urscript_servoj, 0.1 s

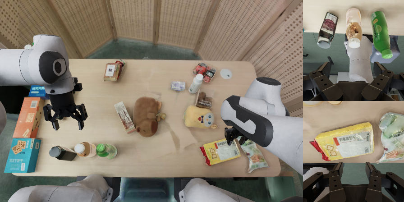R joints -18 -12 -5 -157 -15 119 -60, 233 -397 144, -47 -3 -88, 5 -100 1, 45. L joints 0 -14 8 -141 5 83 -43, 244 302 270, -70 -2 -71, 5 -100 -2, 85. Camera 122 -16 900, 36 1 -93, 3 -100 1
servoj([-0.3139, -0.2011, -0.0955, -2.7442, -0.2690, 2.0828, -1.0502]) # right
rq_move(120) # right
servoj([-0.0046, -0.2368, 0.1347, -2.4552, 0.0921, 1.4481, -0.7529]) # left
rq_move(1) # left

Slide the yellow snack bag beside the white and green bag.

servoj([-0.3082, -0.2369, -0.0867, -2.7546, -0.2470, 2.0612, -1.0578]) # right
servoj([-0.0107, -0.2229, 0.1310, -2.3922, 0.0615, 1.3876, -0.7496]) # left
rq_move(0) # left
